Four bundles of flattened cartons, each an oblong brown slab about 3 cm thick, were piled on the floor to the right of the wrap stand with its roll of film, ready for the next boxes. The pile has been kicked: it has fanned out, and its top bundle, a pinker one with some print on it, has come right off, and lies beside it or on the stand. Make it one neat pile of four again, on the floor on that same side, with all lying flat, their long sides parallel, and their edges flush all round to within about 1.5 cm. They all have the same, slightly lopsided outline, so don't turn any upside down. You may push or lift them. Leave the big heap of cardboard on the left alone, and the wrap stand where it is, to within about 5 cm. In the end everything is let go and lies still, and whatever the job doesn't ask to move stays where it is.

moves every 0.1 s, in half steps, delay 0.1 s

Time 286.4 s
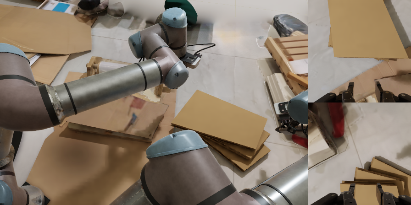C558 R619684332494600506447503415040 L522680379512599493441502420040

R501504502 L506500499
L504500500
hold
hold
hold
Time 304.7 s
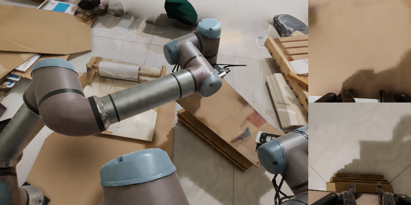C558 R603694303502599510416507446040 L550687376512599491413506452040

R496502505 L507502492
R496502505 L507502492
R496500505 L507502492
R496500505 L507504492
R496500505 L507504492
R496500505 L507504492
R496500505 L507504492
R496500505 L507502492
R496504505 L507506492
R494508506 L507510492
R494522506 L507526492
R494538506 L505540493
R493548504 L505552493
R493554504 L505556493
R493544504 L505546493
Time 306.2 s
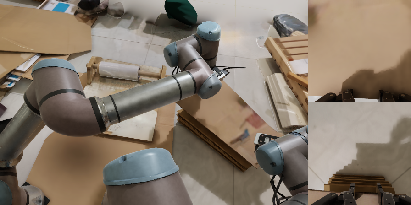C558 R603698303502599510416507446040 L551691376512599491413506452040

R494532506 L505536493
R493520504 L505524493
R495512503 L503514494
R505508488 L494510510
R515504473 L487506526
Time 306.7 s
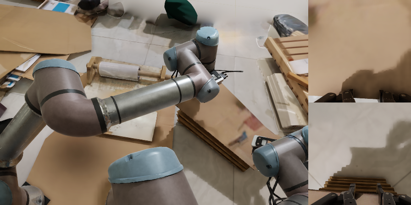C558 R603702303502599510416507446040 L551695376512599491413506452040

R522502462 L480504537
R529498454 L475500549
R524474458501502502511 L477472543501500497510
R520448466501502502511 L483446535503500494510
R516400472501502502529 L486400531506500490529
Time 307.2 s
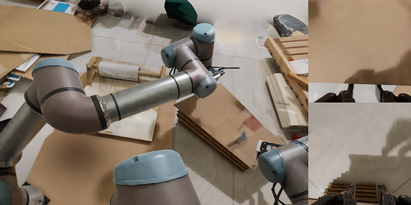C558 R606702298501599510416507446040 L548695380512599491412506452041

R516358475502500499529 L486354529509498483529
R514338476502500499535 L486332529511498482534
R514332476502500499534 L488326528510496481533
R510362481500500500523 L490358522509498483522
R507394484500500500519 L491392517506498487517
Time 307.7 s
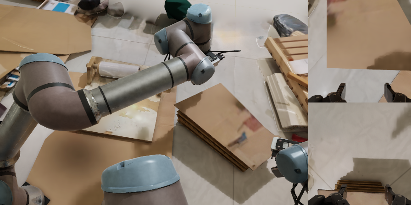C558 R609683294501599511416507447075 L547675384520598495413515452076

R503432489500500500506 L494432510505498493500
R500460493 L495460507
R500478496 L498478504
R501488497 L498488504
R501492497 L498492504
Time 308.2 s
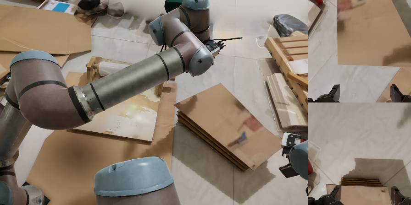C558 R609673293501599511416506447087 L546665386524597497414520452087

R499494498 L499496503
L499496503
hold
hold
hold
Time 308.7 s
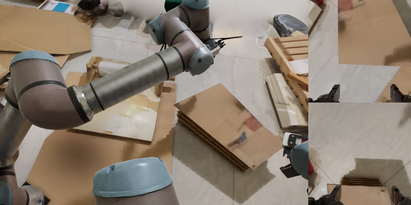C558 R609672293501599511416507447087 L546664386524597498415520452087

hold
hold
hold
hold
hold
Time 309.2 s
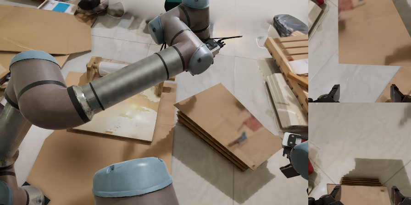C558 R609672293501599511416507447087 L546664386524597498415520452087

hold
hold
hold
hold
hold
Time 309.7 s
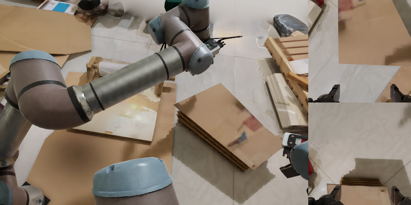C558 R609672293501599511416507447087 L546664386524597498415520452087

hold
hold
hold
hold
hold
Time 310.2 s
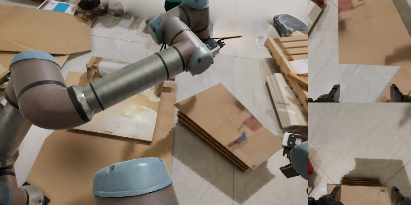C558 R609672293501599511416507447087 L546664386524597498415520452087

done
